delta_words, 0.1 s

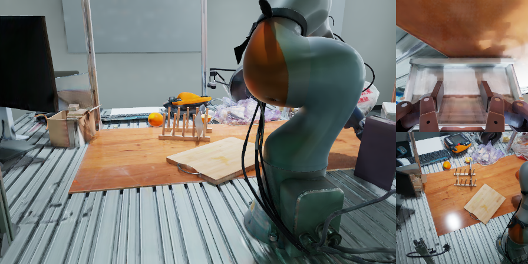R 587 358 966, 61 73 -29, 43 0 90, 56. Camera 407, 0 29 96, 100 0 0

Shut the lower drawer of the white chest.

R left 5 up 5 away 1 tipaway 0 open 1
